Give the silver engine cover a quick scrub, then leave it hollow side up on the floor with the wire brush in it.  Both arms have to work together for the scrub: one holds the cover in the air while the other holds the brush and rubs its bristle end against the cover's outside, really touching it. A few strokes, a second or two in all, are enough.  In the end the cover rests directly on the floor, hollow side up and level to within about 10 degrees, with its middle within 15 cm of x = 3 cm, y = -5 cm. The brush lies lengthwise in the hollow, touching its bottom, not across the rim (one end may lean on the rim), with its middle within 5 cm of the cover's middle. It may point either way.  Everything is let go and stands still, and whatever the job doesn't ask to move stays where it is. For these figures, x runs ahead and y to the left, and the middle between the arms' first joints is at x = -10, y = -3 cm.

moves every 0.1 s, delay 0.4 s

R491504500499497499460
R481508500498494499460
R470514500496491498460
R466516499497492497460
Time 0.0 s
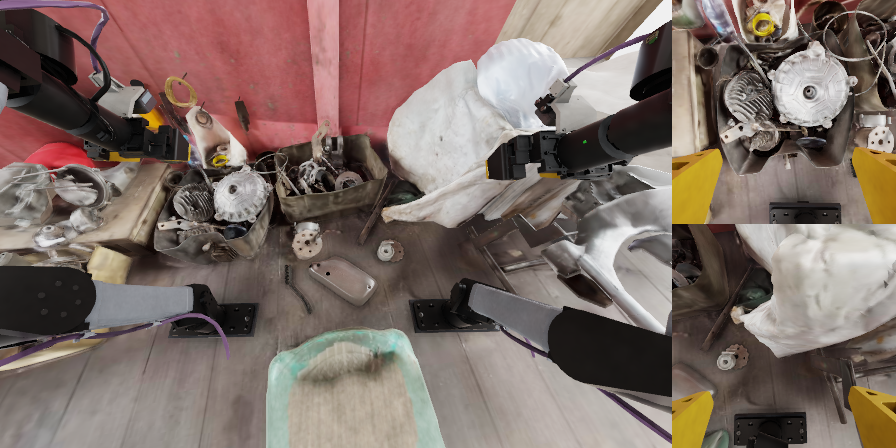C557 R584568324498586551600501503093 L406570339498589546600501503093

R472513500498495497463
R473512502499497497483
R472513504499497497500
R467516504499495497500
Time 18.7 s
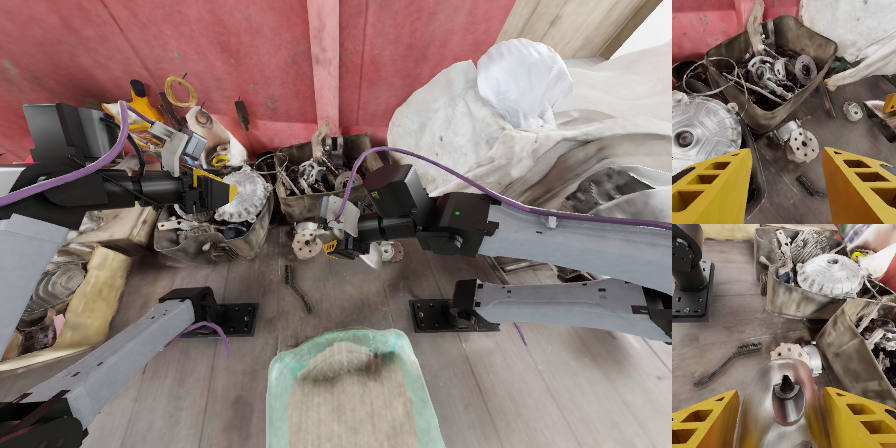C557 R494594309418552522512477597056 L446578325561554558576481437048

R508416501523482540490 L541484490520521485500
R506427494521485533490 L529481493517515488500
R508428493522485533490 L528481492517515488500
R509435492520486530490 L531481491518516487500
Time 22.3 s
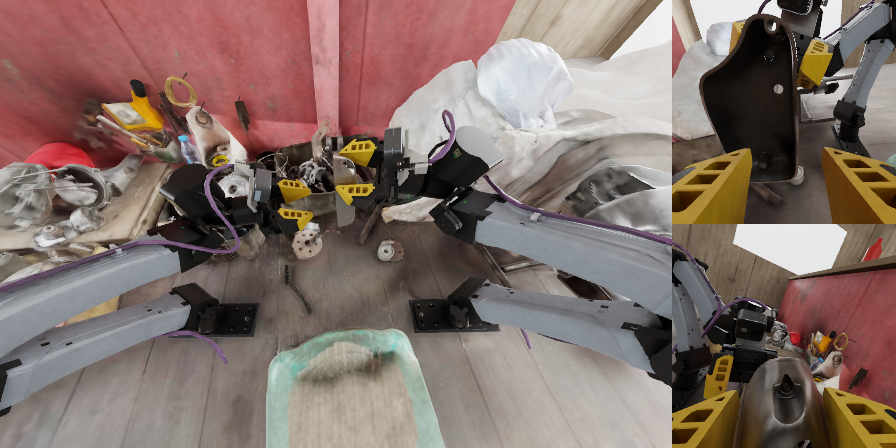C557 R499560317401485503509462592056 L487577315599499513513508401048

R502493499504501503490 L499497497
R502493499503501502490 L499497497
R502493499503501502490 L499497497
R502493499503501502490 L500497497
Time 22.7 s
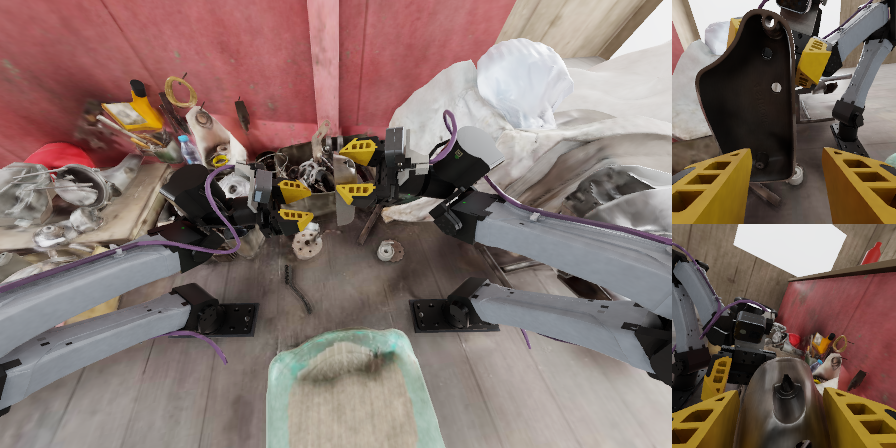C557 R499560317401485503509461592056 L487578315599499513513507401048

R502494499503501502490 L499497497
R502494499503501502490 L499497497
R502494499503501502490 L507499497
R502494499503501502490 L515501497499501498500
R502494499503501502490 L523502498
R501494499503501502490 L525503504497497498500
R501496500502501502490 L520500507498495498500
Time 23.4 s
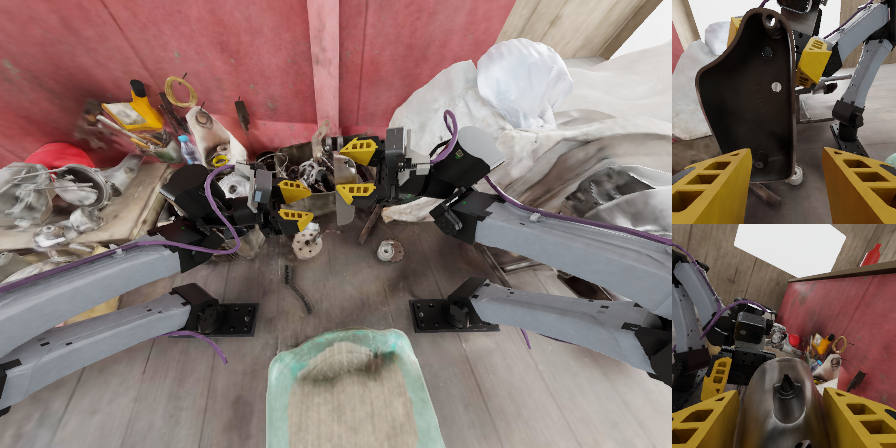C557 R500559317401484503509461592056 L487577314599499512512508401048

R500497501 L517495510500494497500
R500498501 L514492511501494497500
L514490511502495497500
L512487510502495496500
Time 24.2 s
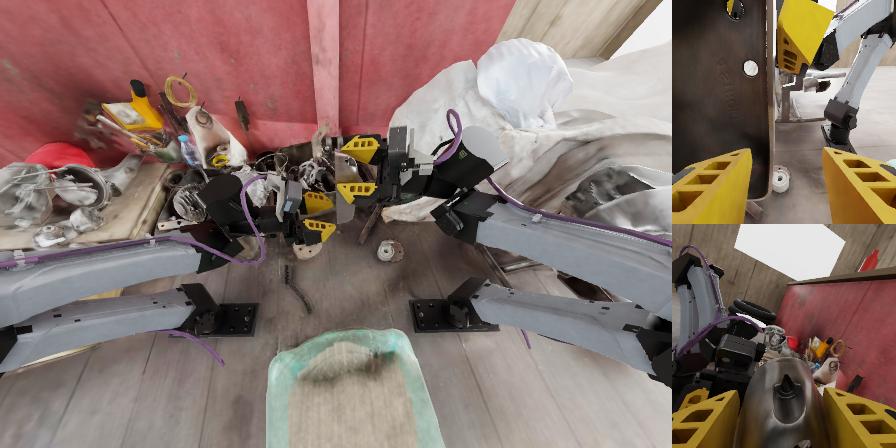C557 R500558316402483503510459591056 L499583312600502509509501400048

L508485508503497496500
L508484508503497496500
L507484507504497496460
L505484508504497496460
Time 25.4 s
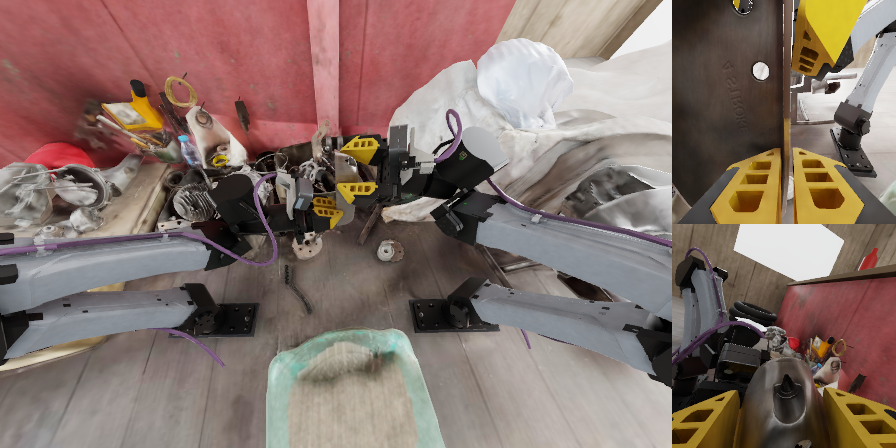C557 R500558316402482503509461592055 L502583314599501514514502401004

R500500502503501500490 L504485502502501496497
R500500502503501500490 L504485502502501496497
R500500502503501500490 L504485502502501496497
R500500502503501500490 L504485502502501496497
R500500501503501500490 L504484502502501496497
R500500501503501500490 L504485502502501497497
L503486501502501497497
R499502501 L503487501501501497497
R499502501 L502487501501501497497
R499502501 L502487501501501497497
R498505499499499498490 L502487501501501497497
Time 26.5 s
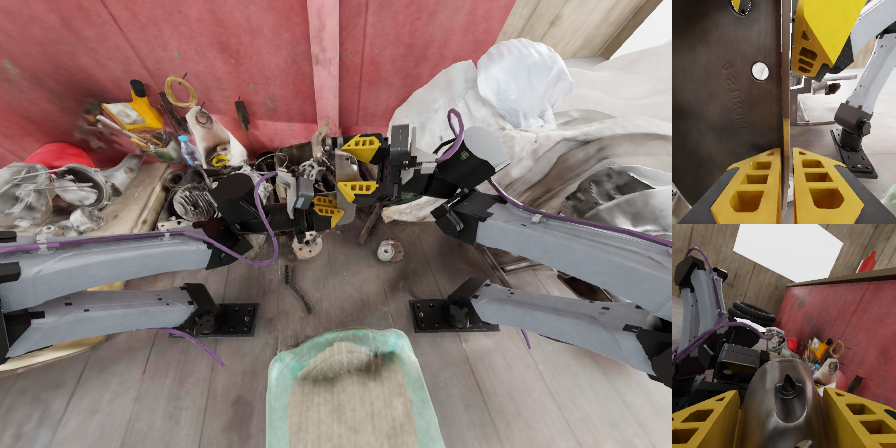C557 R500557316402481503510460591055 L503582314599500514514503401004

R498506497496497497490 L502487501501501497497
R498506497496497497532 L502487501501501497497
R498507497496497497532 L502487500501500497497
R497507497496497497527 L502488500502500497497
R497509497493496496500 L501491500504500498497
R497510498491496496500 L500493500504500499497
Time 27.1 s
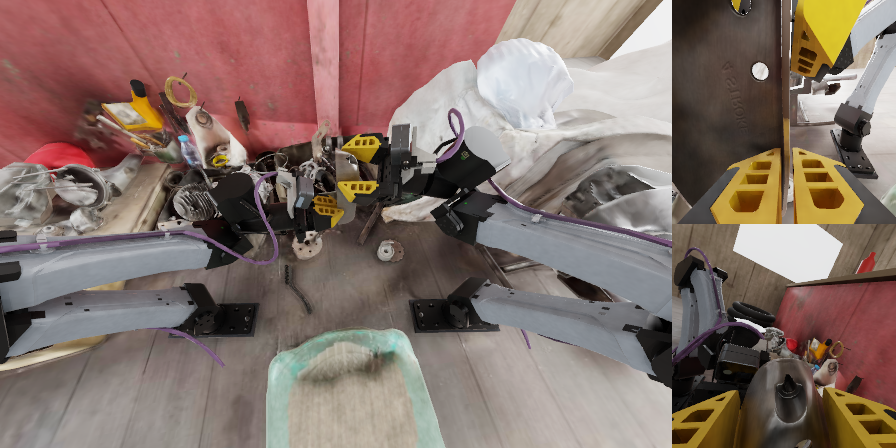C557 R500557317402481503511459591059 L503582314599500513513502401004

R497510498490496496500 L500493500505499499497
R497511498489496496500 L500493500505499499497
R507514497489496495500 L500494500505499499497
R517516497488496495500 L500494501505499499497
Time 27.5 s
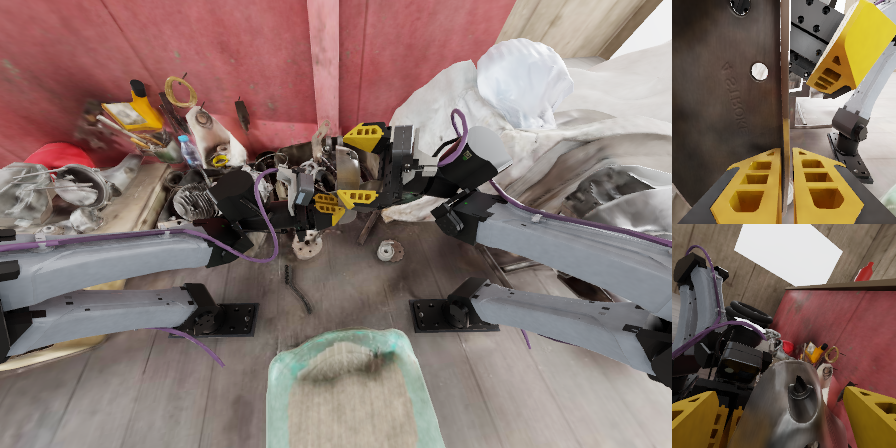C557 R501556316402480503512454588086 L503581314599499513513499401004

R529521492485496493500 L499493501505499499497
R535526484481495490500 L499494501505499499497
R524526481480492490500 L499494501505499499497
R519535479472493486500 L499493501505499499497
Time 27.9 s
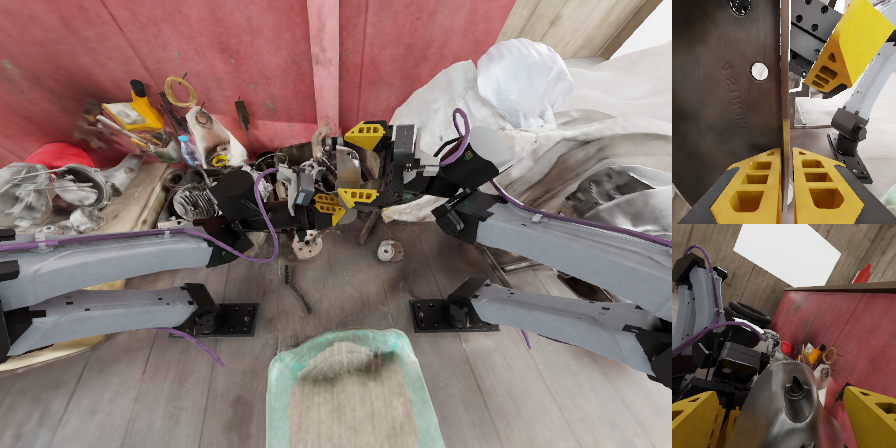C557 R503555318402479505515453587086 L504581314599499512512499401004

R517547478464494481500 L499493501505499499497
R515557475458498478500 L497494503506499499497
R510561469457499477500 L495494505508499500497
R498564468456500476500 L490495510511499502497
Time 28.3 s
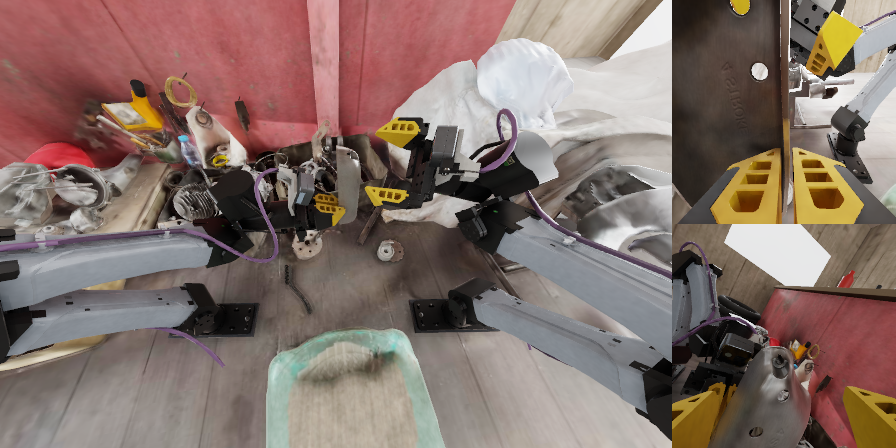C557 R513554316403479509519449584086 L504581314599499512512499401004

R491564469457503476500 L485496515514499504497
R486565472459506474471 L480497521518499506497
R486563476462510473471 L477498522521500508497
R486558481465513472484 L476498520523502509497
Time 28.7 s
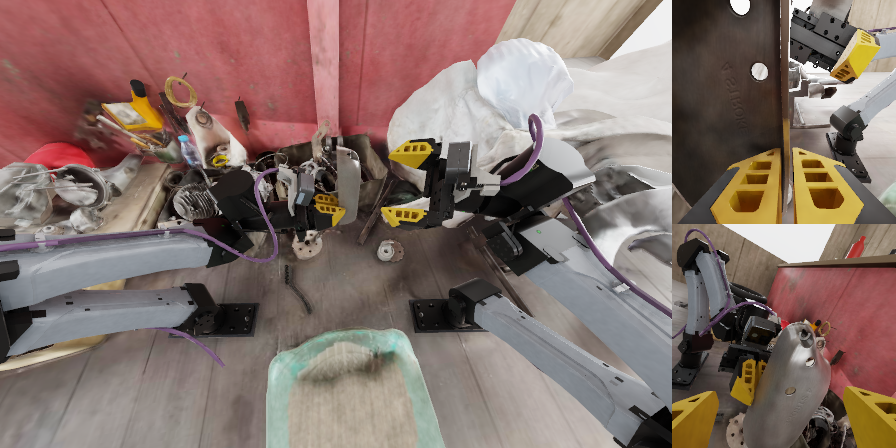C557 R519560309401493515517460590086 L503581314599500512512499401004

R486556485467515472500 L476500518524503510497
R485555489468518472500 L476502517524504511497
R486554491470519472500 L476504516523504511497
R486549491472519472500 L476507517522504512497
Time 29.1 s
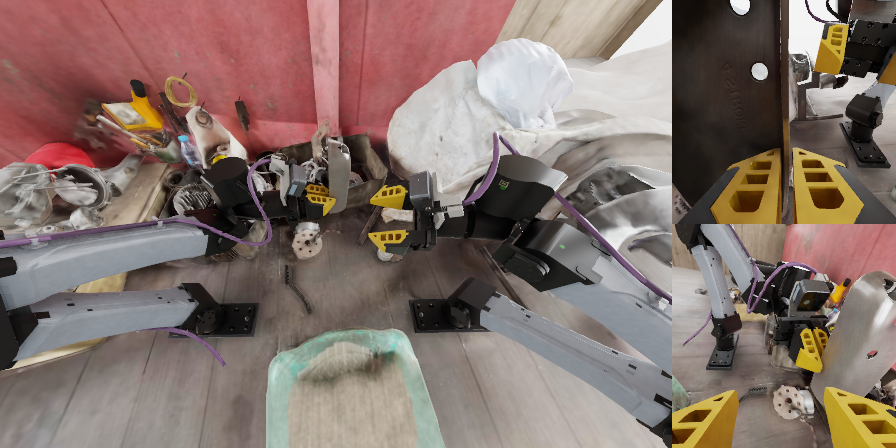C557 R512573299402515514511480597057 L498581322599505515514509401004

R487544492474519474500 L476510517521504512497
R487541490475519474500 L476512517520504512497
R488541488475518475500 L476513517520504512497
R488541486476518474500 L478512514518505512497
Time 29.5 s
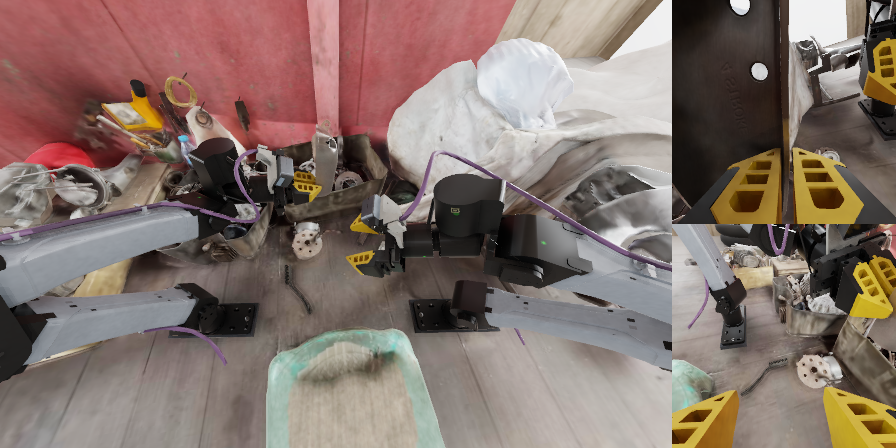C557 R503586294411541517517496598057 L490580330598510516513529405004

R489540486477517474500 L480510512517505511497
R490542485478517473500 L484509506514505509497
R492543484478517473500 L487509502511505507497
R494544484479517472500 L492508497507505505497
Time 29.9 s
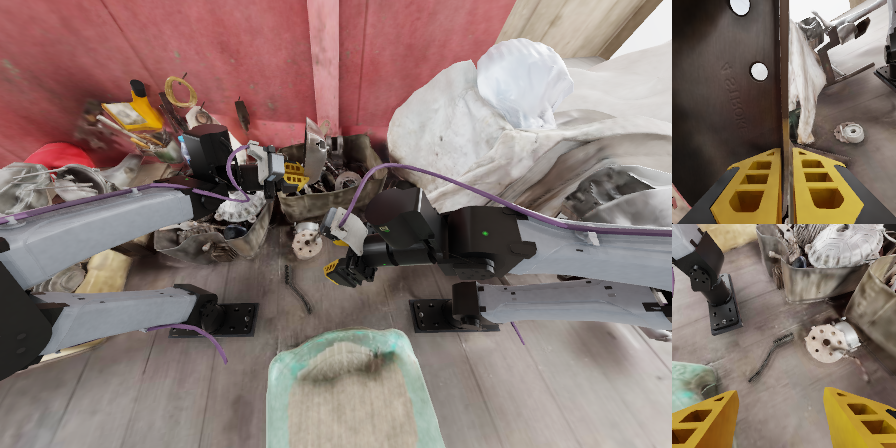C557 R494597293426564520530505595057 L483581338596518519509546412004

R495544483480516471500 L495506495504505503497
R497546483481516469500 L497504493502505501497
R500546482481516468500 L498502493502504500497
R504548482481516467500 L498502494501504500497
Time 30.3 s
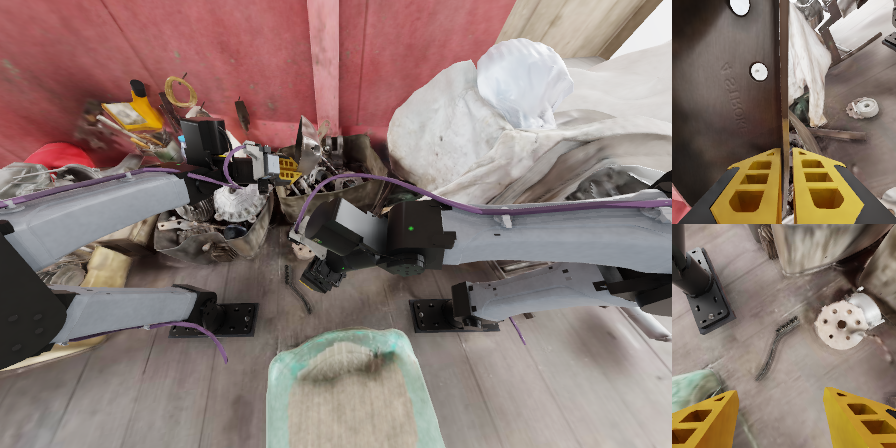C557 R484606292442579518543510590057 L478583343595523522504557418004

R507548481482516466500 L497501494501503500497
R512547479482516466500 L497501494501503500497
R518543477483515468500 L497501494501503500497
R524537476484513470500 L498501494501503500497
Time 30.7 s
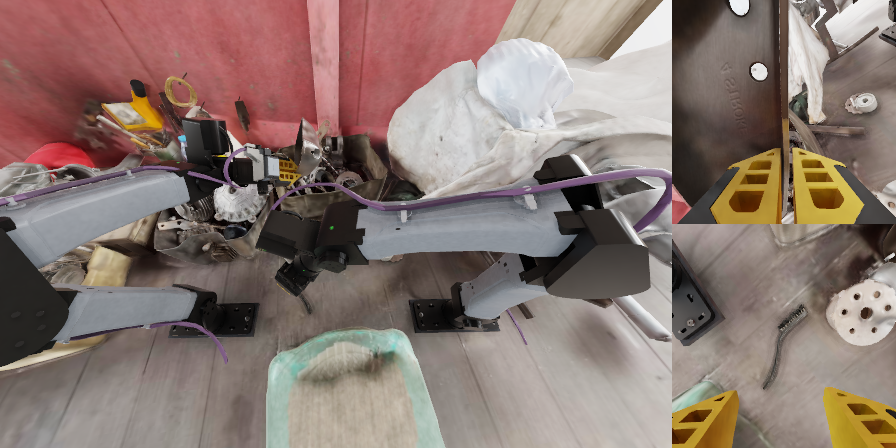C557 R473618292461591514554510584057 L478584343595525521502559419004

R529528476485512473500 L498501494501503500497
R529523477487510478500 L498501495501503500497
R531520477488509481500 L498501495
R530520478489508483500 L498501496
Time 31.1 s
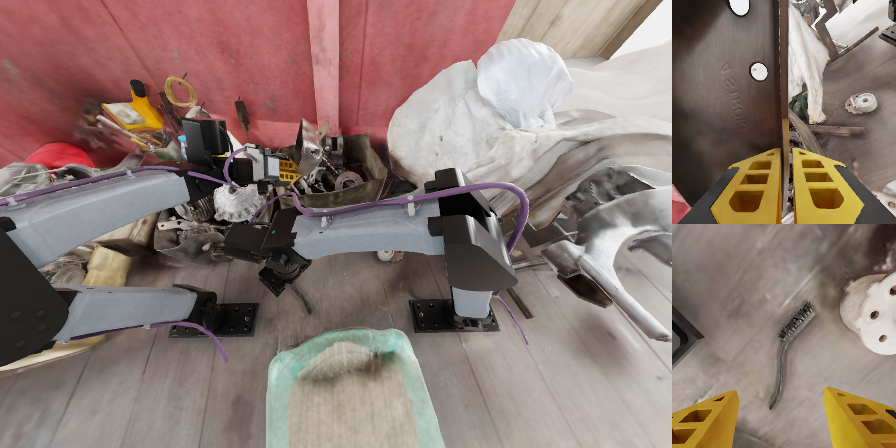C557 R465630293479597511563505578057 L478584343595525521502559419004

R529520479490507484500 L498500496
R528521479490507484500 L498500496
R526521479491507485500 L498500496
R526522480491507485500 L498500496
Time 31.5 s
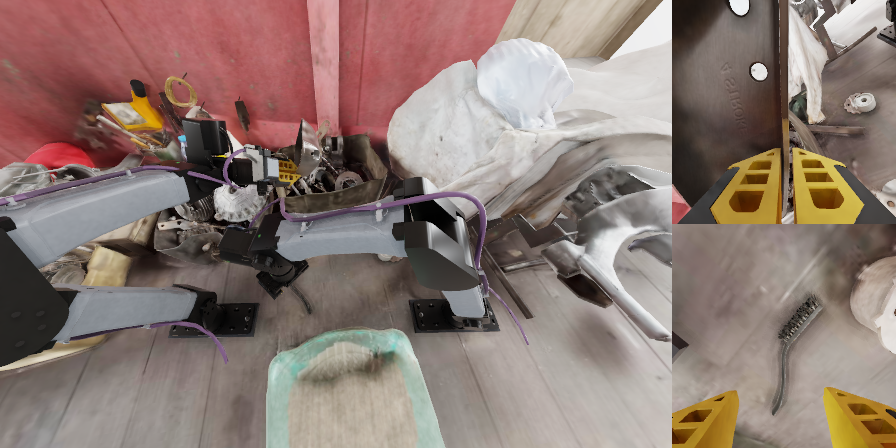C557 R464635293487599508566503575057 L478584342595525520502559419004

R526521479491507485500 L498500496
R525518480491507486500 L499500497
R525516480491507487500 L500500497
R524513480491507487500 L500499498
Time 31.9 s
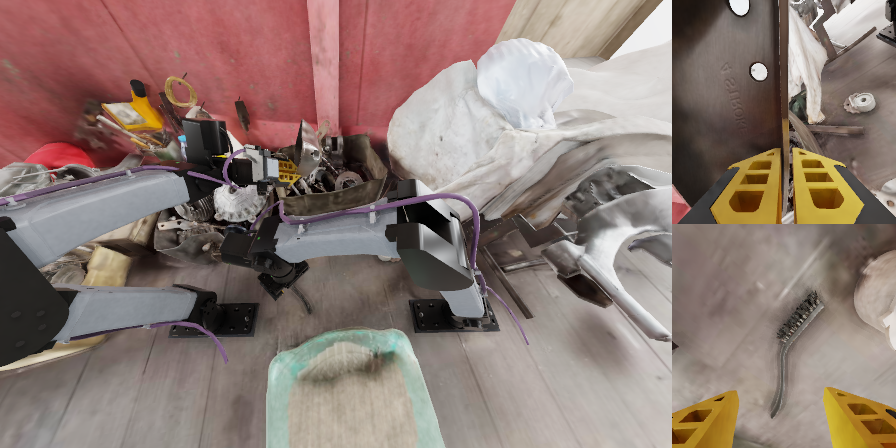C557 R465638293489599507566502575057 L478584342595525520501559419004

R525513480491507487500
R525513479491507487500
R525513480491507487500
R525513480491507487500
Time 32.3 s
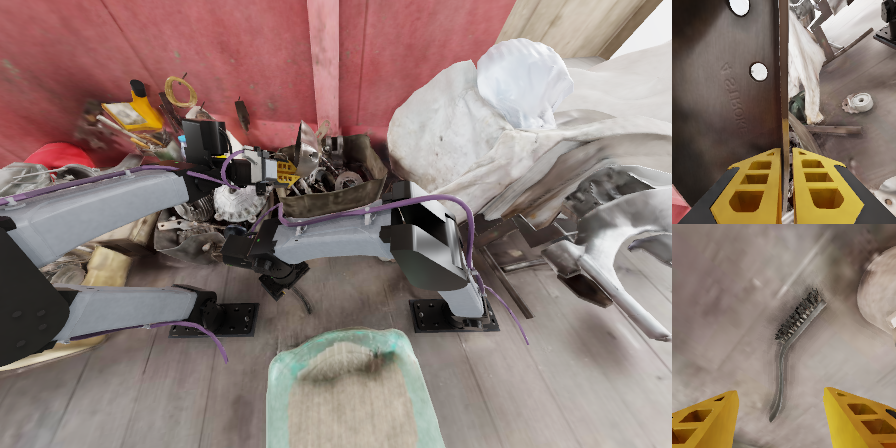C557 R465639293490599507566501575057 L477584342595525519500559419004

R525513479491507487500
R525513479491507487500
R525513480491507487500
R525513480491507487500
R525513479491507487500
R525513479491507487500
R525513479491507487500
R525513480491507487500
R525513479491507487500
R525512481492506487500
R524510483493506488500
R524509485493506488500
R524509485493505488500
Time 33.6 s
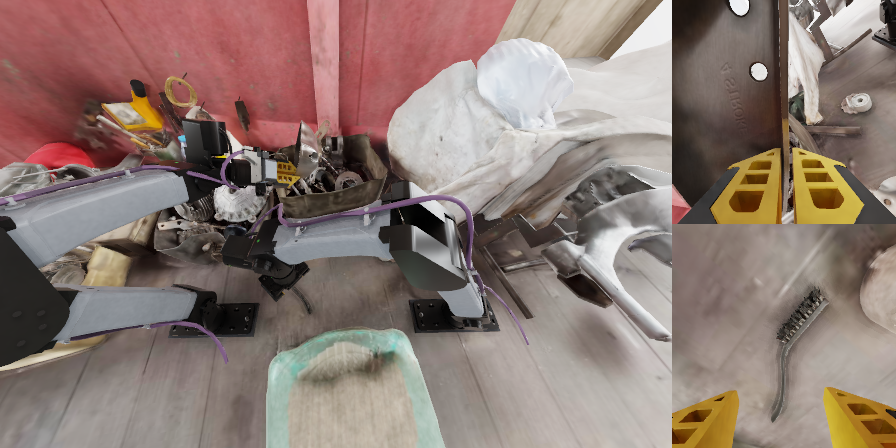C557 R465640292490599506567502575057 L477584341595525518500559419004

R524509485493505488500
R524509485493505488500
R524509486493505488500
R524509486494505488500
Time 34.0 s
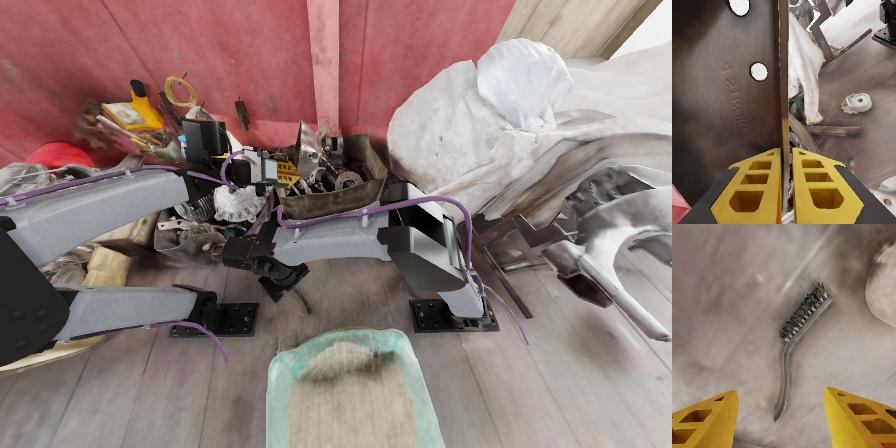C557 R465640291490599505567503574057 L477584341595525518500559419004

R524509486494505488500
R524509486494505488500
R524509486494505488500
R526510485493505487500
R529511485493505486500
R530509486494504485500
R530507488495503486500
R531508488496503486500
R530509489496502486500
R530509489496502486500
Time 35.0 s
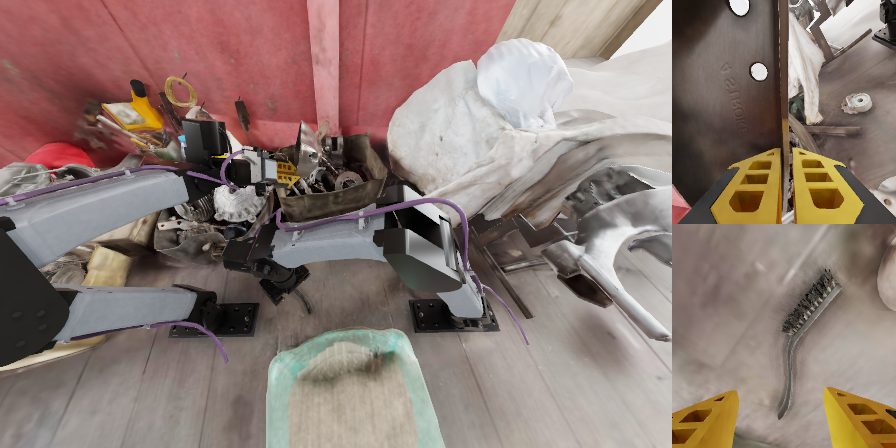C557 R466642289493600502569503573057 L477584341595525518500559419004

R530509490496502486500
R530510490496503486500
R530509490496503486500
R530510489496502486500
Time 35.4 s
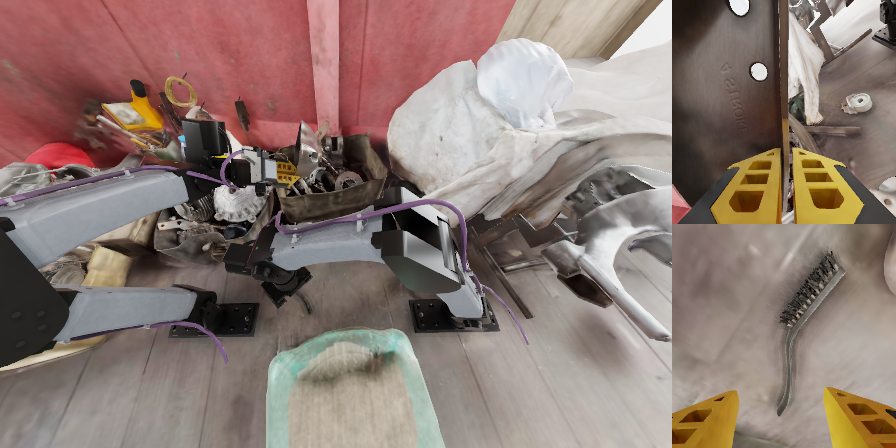C557 R468643288496600501569502572057 L477584341595525518500559419004

R530511489496502486500
R529510490496502487500
R526511491496502488500
R523511491496502489500
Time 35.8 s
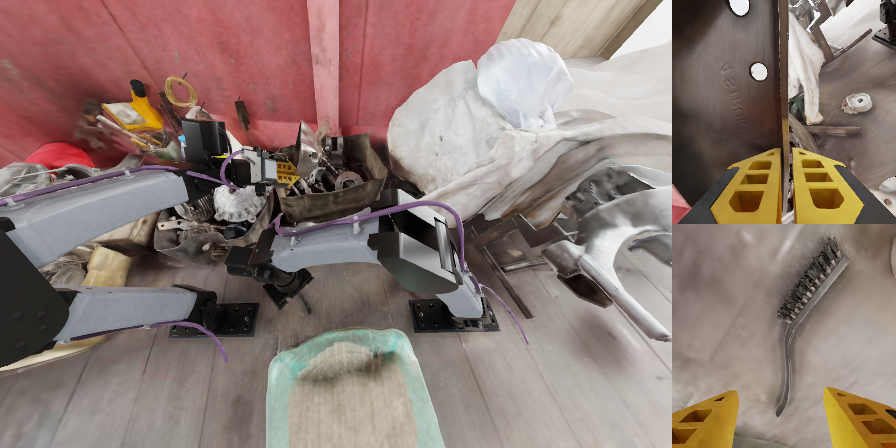C557 R469645287498600500570501572057 L477584341595525518500559419004

R521510492497502490500
R519510492497502491500
R517510492497502493500
R514511493497503494500
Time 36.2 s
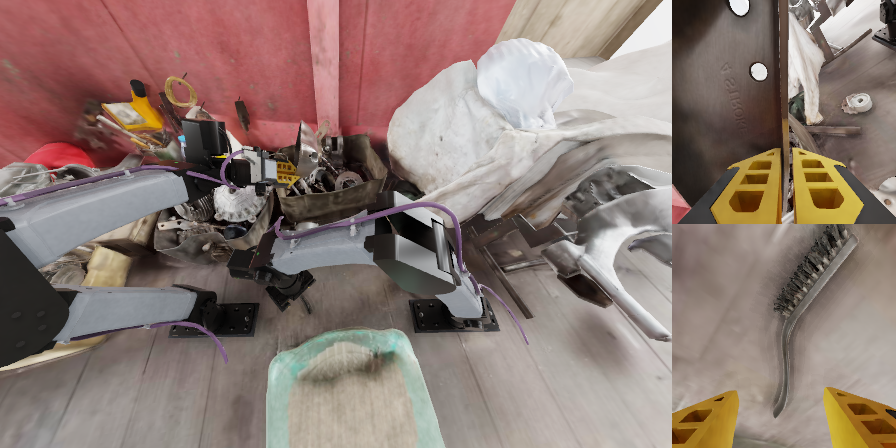C557 R470646286500600499570500572057 L477584341595525518500559419004

R512512494498503495500
R510512494498502495500
R510512494498502495500
R512513494498502495500
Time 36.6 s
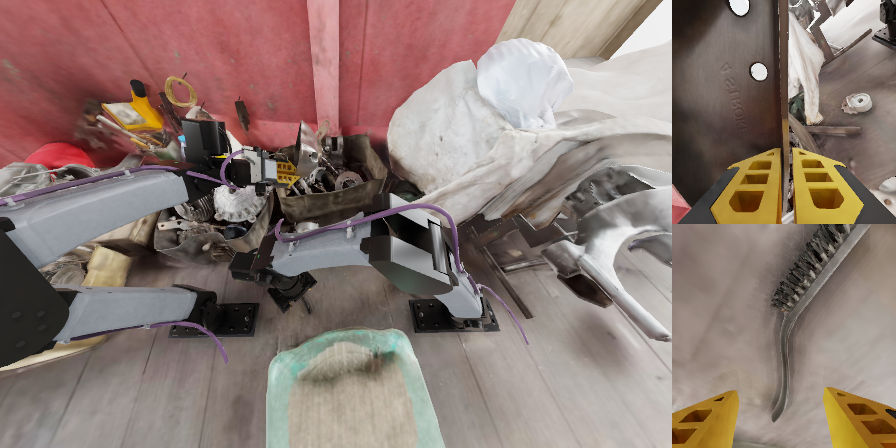C557 R471648286502600499570500572057 L477584341595525518500559419004

R514513495498502494500
R514512495498502494500
R514512495498502494500
R514512495498502494500
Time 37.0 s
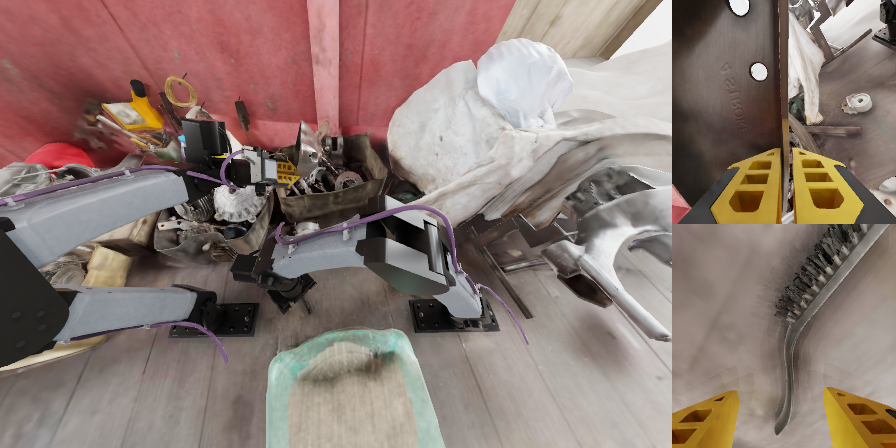C557 R470651285500600499570501571057 L477584341595525518500559419004

R515511495498502493500
R515512495498502493500
R515513495498502493500
R500500500500500500500
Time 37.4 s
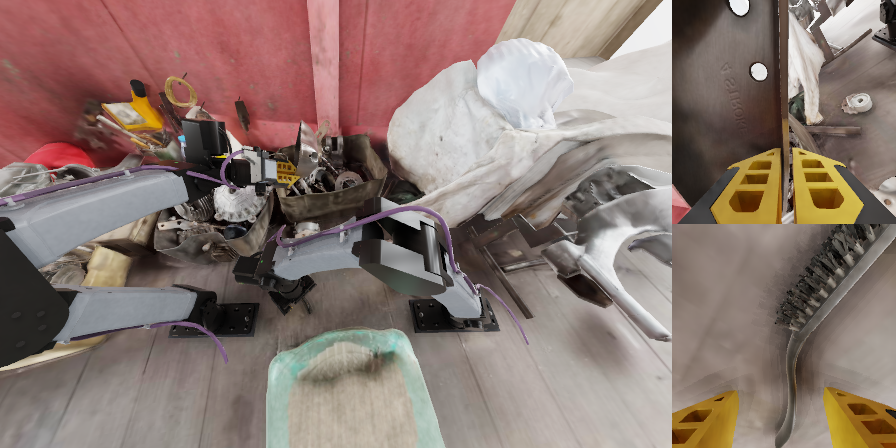C557 R470653285500600499570501571057 L477584341595525518500559419004

R500500500
R501499500
hold
R501498499
R501497499
R502496499
R502495499
R502494499
R502494499
R502494499499500500460
R502494499499500500460
R504494499499500499464
R507494499499500498483
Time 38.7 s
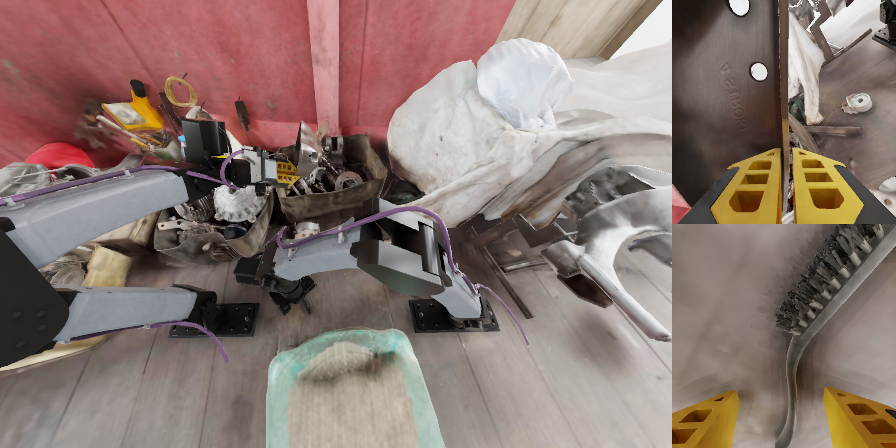C557 R470654285500600499570501571057 L477584341595525518500559419004

R508494499
R509494499500500497500
R509494499500500497500
R511482499500500496496
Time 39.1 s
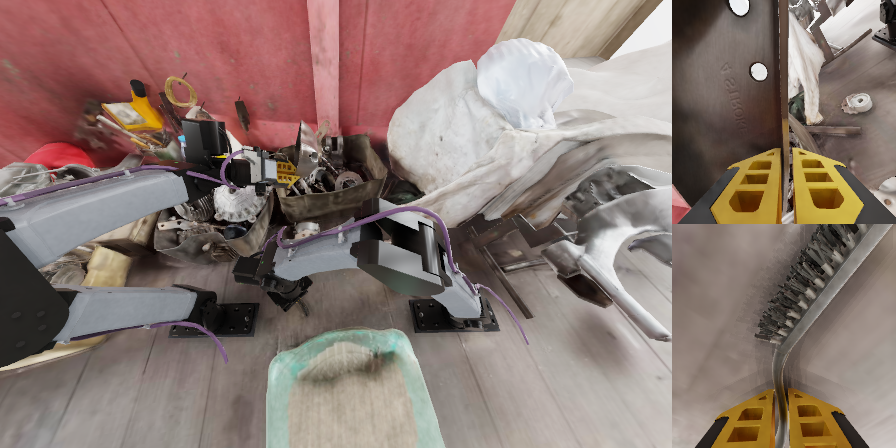C557 R468654286497600499570503571005 L477584341595525518500559419004

R514470499499500496496
R520457500498498499496
R527445501497496501496
R532439502496495503496
R542445503494493503496
R549456505492492502496
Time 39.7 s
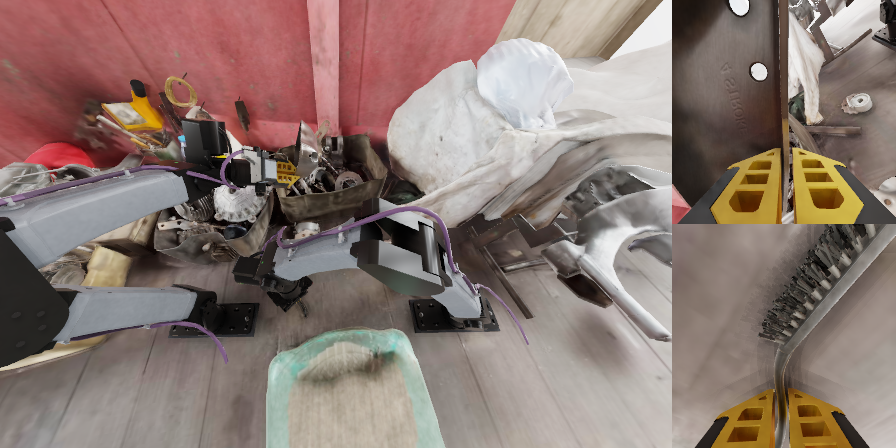C557 R468654285497600499570503571005 L477584341595525518500559419004

R554463505491491502496
R540473502493492501496
R539473500493491503496 L500502498501500501497
R542474500492490504496 L499504495503500502497
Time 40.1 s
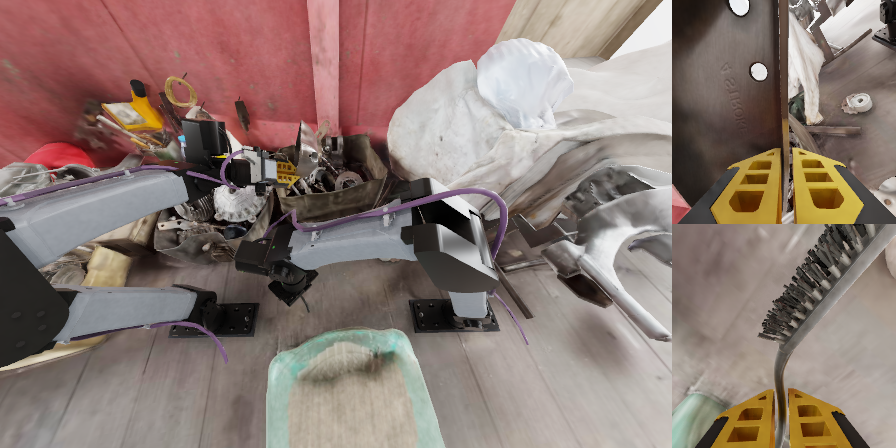C557 R473638286488599497566511575005 L477584341595525518500559419004

R551472502491490505496 L499507493504500502497
R538474502493492505496 L499508493503500502497
R538476500493491505496 L498516489503499504497
R543480498492489505496 L498524485504499506497
